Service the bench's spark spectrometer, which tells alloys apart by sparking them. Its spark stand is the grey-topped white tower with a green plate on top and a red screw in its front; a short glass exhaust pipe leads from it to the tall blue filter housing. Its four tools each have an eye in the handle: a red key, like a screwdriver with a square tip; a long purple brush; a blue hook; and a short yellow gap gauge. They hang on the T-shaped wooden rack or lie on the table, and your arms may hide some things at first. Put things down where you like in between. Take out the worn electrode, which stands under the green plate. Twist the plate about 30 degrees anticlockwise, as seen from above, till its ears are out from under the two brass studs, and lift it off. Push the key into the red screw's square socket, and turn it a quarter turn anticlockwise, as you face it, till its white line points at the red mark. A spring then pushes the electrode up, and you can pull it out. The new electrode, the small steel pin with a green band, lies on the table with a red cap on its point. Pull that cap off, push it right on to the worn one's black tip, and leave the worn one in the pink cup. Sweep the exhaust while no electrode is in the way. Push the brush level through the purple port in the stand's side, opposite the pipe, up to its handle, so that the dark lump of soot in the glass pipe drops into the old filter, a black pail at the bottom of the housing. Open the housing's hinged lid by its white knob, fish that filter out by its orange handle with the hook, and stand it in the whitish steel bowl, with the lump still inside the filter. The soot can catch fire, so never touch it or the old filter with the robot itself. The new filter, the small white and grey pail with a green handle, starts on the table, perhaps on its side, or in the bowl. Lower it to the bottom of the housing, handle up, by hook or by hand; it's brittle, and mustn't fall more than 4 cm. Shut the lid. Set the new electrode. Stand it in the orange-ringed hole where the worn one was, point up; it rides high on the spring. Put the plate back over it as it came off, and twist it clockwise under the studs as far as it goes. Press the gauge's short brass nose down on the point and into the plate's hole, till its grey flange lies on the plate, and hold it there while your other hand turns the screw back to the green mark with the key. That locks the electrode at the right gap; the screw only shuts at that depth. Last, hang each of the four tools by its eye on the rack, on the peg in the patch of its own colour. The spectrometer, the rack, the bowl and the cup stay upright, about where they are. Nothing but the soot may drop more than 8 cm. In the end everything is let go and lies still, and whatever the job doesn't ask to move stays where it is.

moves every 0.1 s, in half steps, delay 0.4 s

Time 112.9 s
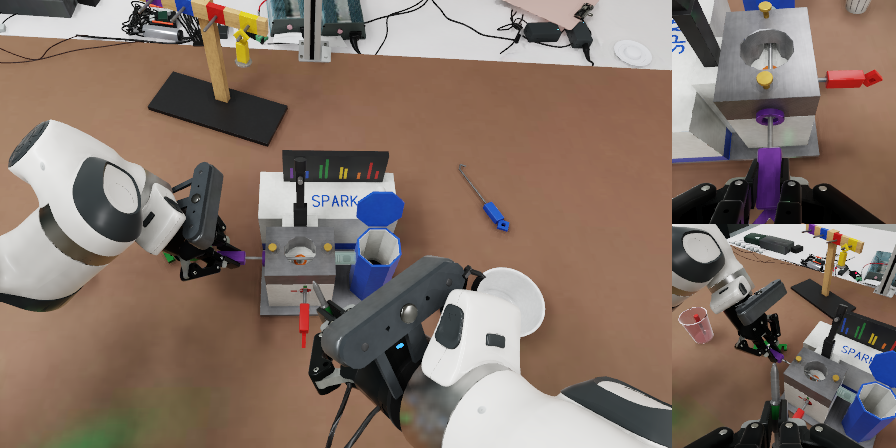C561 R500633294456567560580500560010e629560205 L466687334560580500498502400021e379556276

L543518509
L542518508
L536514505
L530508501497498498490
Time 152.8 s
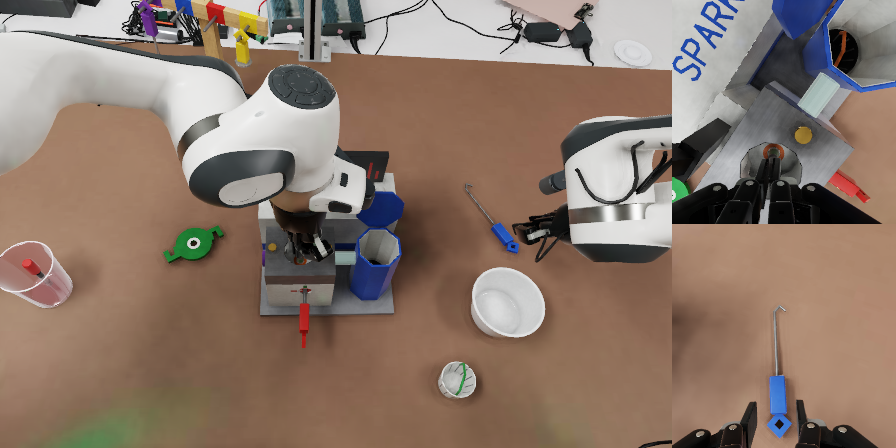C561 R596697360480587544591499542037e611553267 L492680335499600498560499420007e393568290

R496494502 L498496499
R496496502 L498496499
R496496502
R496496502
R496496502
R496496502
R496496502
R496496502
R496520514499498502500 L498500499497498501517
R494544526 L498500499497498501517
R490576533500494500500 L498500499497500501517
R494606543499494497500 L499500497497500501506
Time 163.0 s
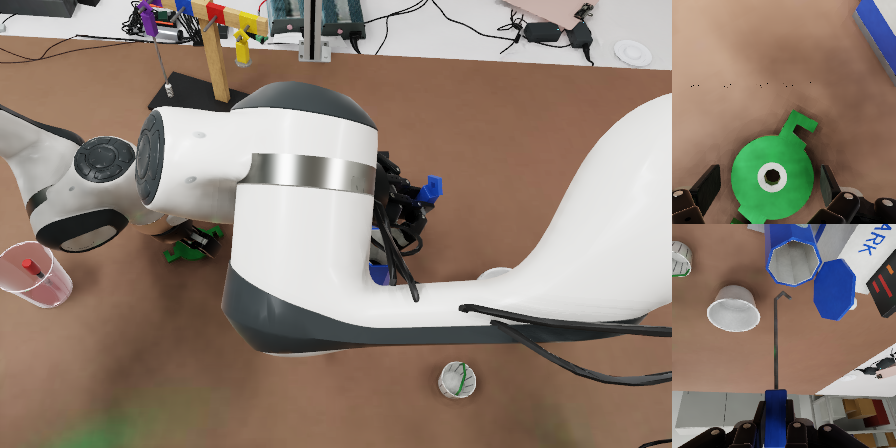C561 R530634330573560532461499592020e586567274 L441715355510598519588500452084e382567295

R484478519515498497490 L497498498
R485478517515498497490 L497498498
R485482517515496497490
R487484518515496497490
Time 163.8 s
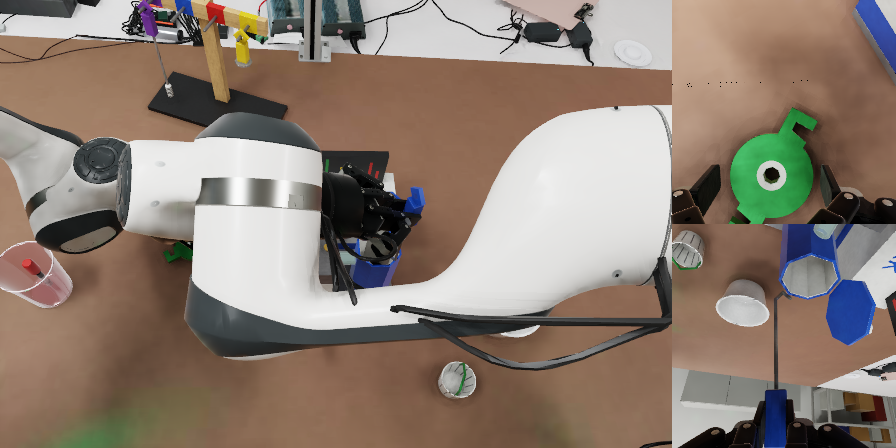C561 R529638330578556529461506592020e579573277 L440715354511598519588500452084e382567295

R489488515513498498490 L497496501
R492494509510500499490 L497496501
R495498504507502500490
R497502505
R498502503
R498502503
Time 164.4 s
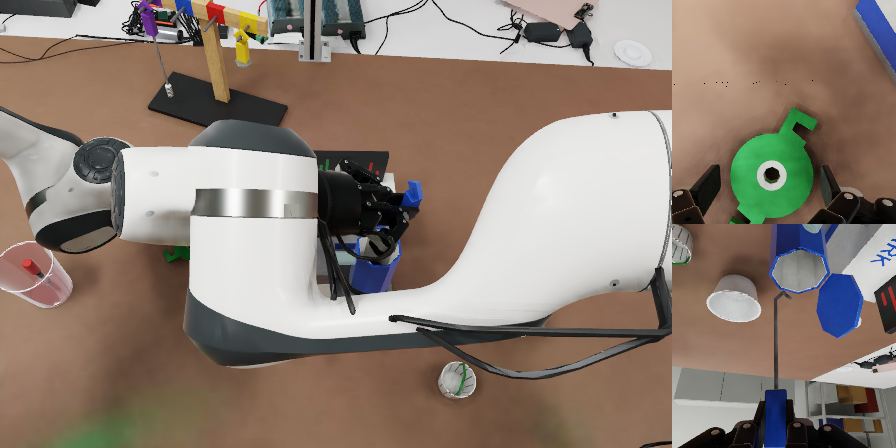C561 R527636332577554534459502591020e579573277 L440715355511598519588500452084e382567295

hold
hold
hold
hold
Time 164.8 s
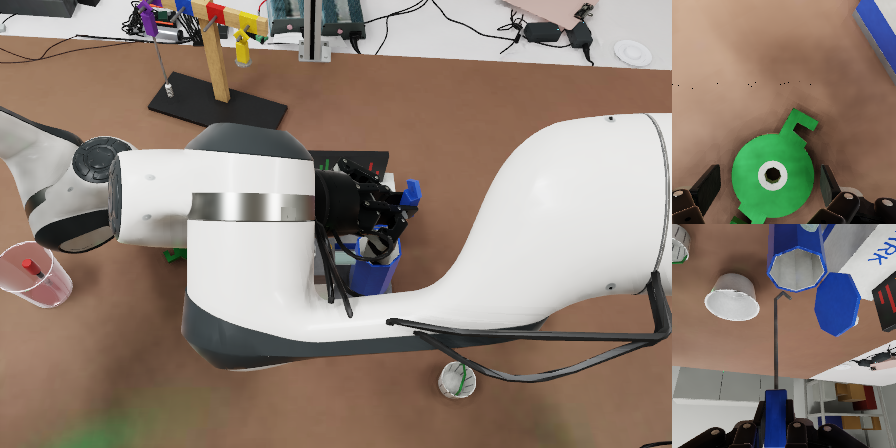C561 R527636332578553534459502591020e579573277 L440715355511598519588500452084e382567295

hold
hold
hold
hold
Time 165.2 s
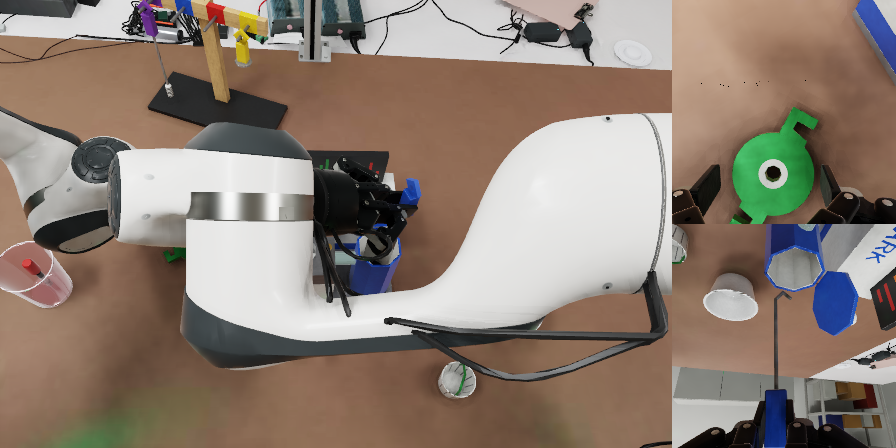C561 R527636332578553534459501591020e578574277 L440715354510598519588500452084e382567294

hold
R499520497
R499540495501500503490
R499560490
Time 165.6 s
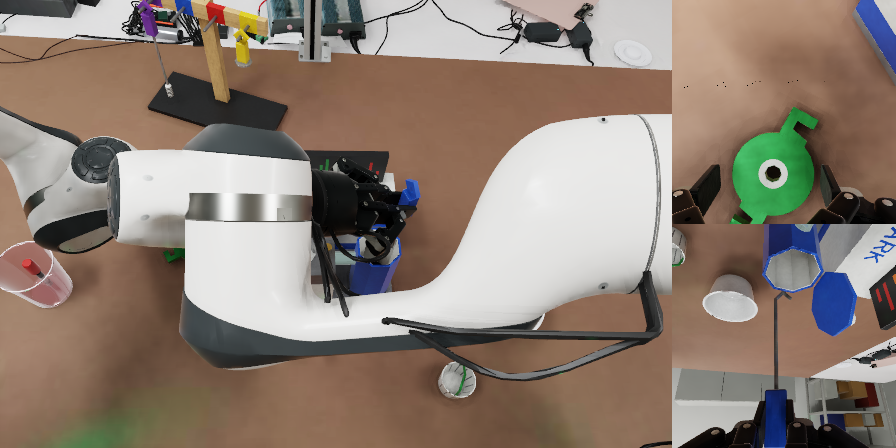C561 R527636332578553534460500592020e578575277 L440715354510598519588500452084e382567294

R500574488500500504490
R505582484
R508584479
R512582479497500505490
R513580482495500504490
R513576486494502506490
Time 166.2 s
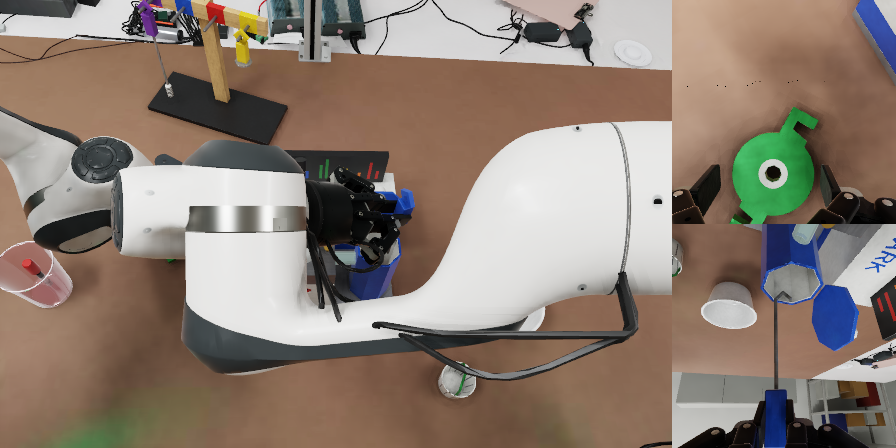C561 R526643332578552534461498592020e577576278 L440715354510598519588500452084e382567294

R513576489494502506490
R512568491494502506490
R513562494495502504490
R511556493495500504490
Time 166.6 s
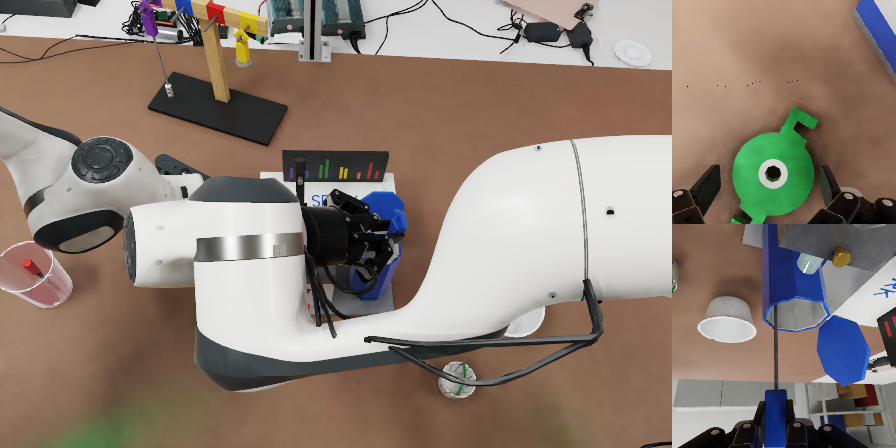C561 R526653331578551536460497592020e575578279 L440715354510598519588500452084e382567294

R510552494497500505490
R510544494497500505490
R509534496
R505524503
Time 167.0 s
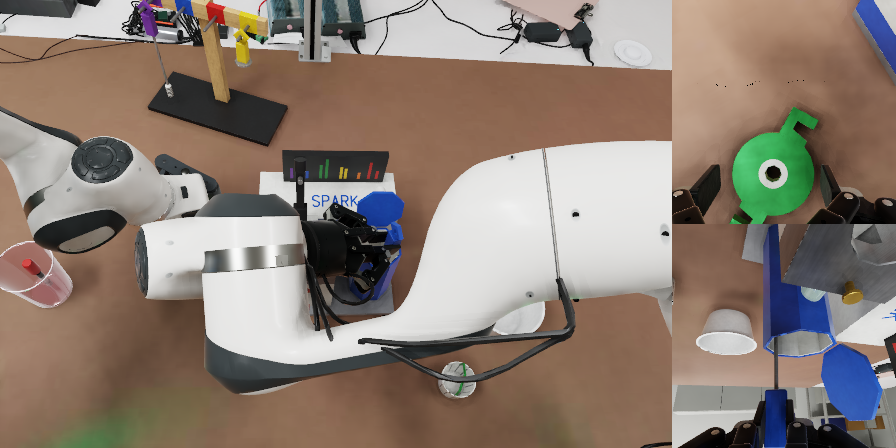C561 R526662331578551535460498592020e574581281 L440715354510598519588500452084e382567294

R502518508
R498512515495498504490
R495508520
R490508524496496502490
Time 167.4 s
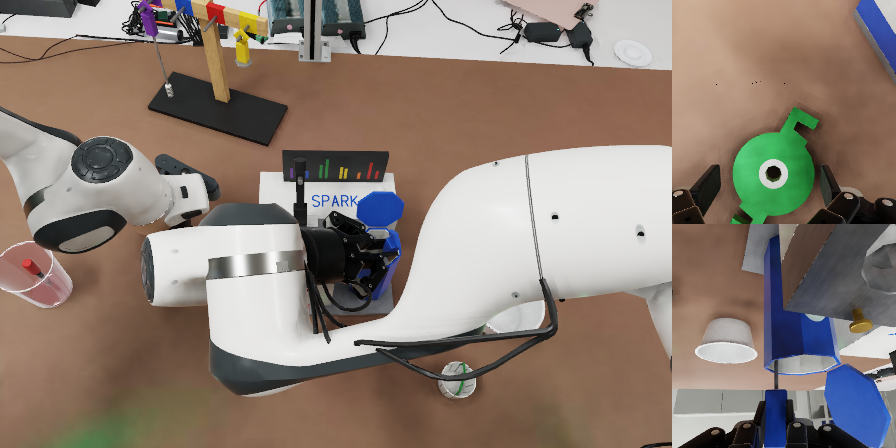C561 R526666331578551535460498592020e573582282 L440715355510598519588500452084e382567294

R489508526496496502490
R489508523495496501490
R490506522493496500490
R494498515493496500490
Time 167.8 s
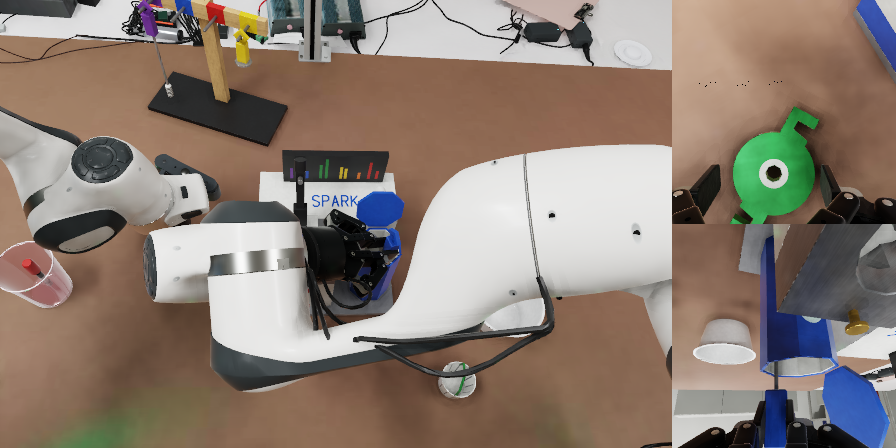C561 R526666332578551535461497592020e573583282 L440715354510598519588500452084e382567294

R497490510494496499490
R501480503494496499490
R504472498494496499490
R505466496492496498490
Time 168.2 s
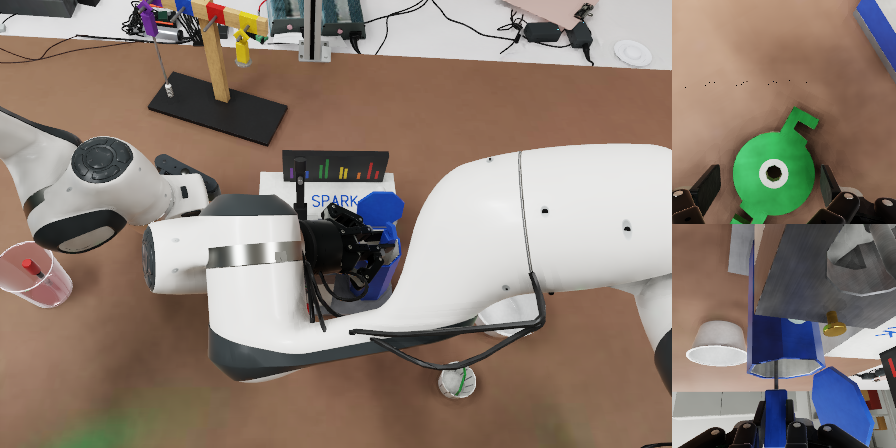C561 R525667335578552535461496592020e572584283 L440715354510598519588500452084e382567294

R505462491492496498490
R505452491491494499490
R506442490493494500490
R508430491493496500490
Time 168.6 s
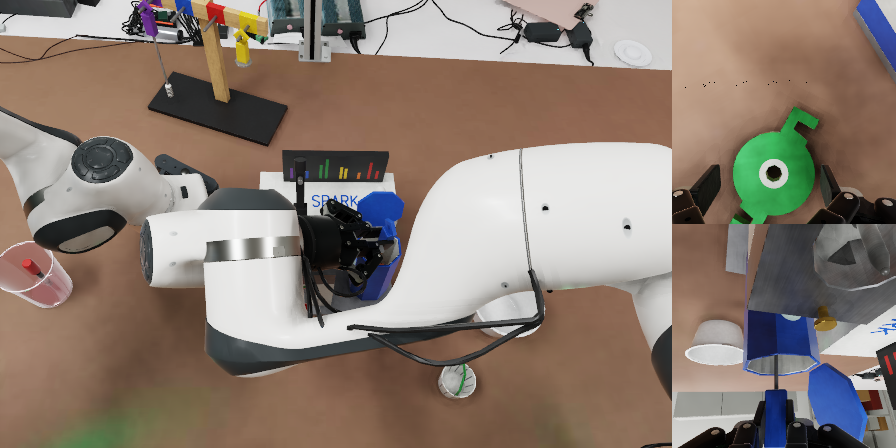C561 R525665335578552535462496592020e572584283 L440715354510598519588500452084e382567294

R508422491493496500490
R507420492493496500490
R507422492493496500490
R507424492493494500490
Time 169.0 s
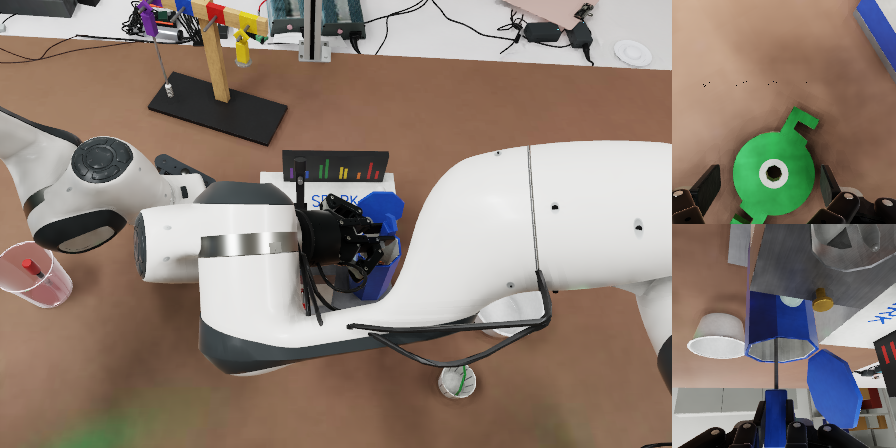C561 R525660335578551535462496592020e573583282 L440715354510598519588500452084e382567294

R507424492493494500490
R507422495494494499490
R506418497494494499490
R505412499494494499490
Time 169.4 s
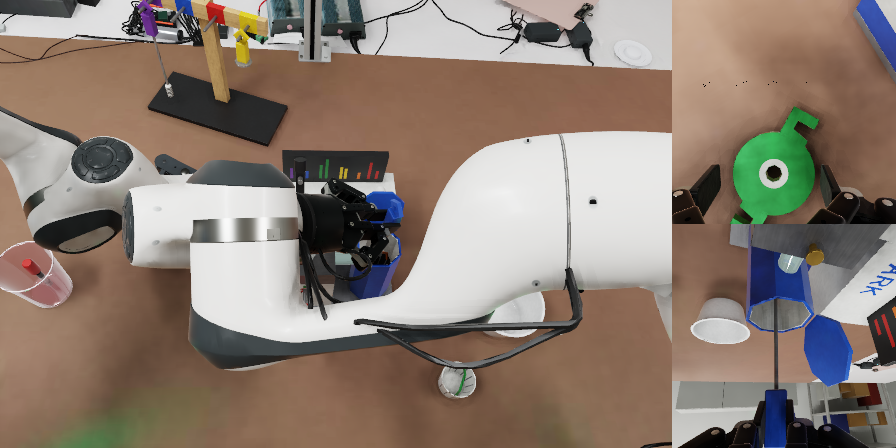C561 R525651335578551535462496592020e574580280 L440715354510598519588500452084e382567294

R505408499494494499490
R504406498496494500490
R504404498496494500490
R503408499496492500490
